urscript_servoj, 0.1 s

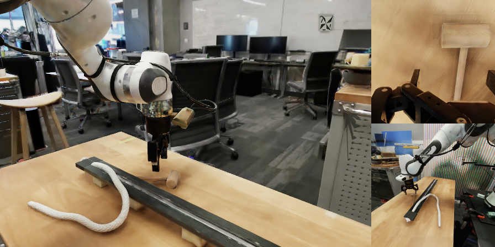R joints -6 58 18 -78 -20 133 -103, 721 93 52, 0 0 -100, -86 -51 0, 84. Camera 222 -454 430, 71 63 -31, 66 -75 -1
servoj([-0.1003, 1.0155, 0.3068, -1.3538, -0.3437, 2.3177, -1.7928])
rq_move(0)

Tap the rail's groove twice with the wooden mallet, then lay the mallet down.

servoj([-0.1011, 1.0052, 0.3055, -1.3725, -0.3453, 2.3253, -1.7858])
rq_move(12)
